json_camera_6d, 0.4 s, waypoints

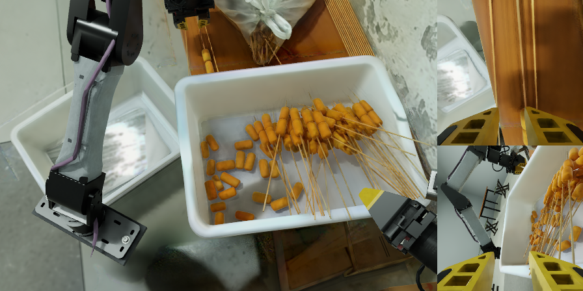R 227 80 642, -68 -57 47, 39 26 88, 32. L -59 -275 958, 5 38 92, 99 -14 1, 23. Camera 802, 0 -43 -90
{"right": {"position": [0.227, 0.080, 0.642], "rotation": [0.626, -0.778, -0.045, 0.390, 0.262, 0.883], "gripper": 0.032}, "left": {"position": [-0.059, -0.275, 0.958], "rotation": [-0.133, -0.913, 0.386, 0.990, -0.140, 0.010], "gripper": 0.023}}

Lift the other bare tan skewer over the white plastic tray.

{"right": {"position": [0.227, 0.080, 0.642], "rotation": [0.626, -0.778, -0.046, 0.390, 0.261, 0.883], "gripper": 0.032}, "left": {"position": [-0.075, -0.281, 0.965], "rotation": [-0.089, -0.890, 0.447, 0.996, -0.066, 0.066], "gripper": 0.023}}
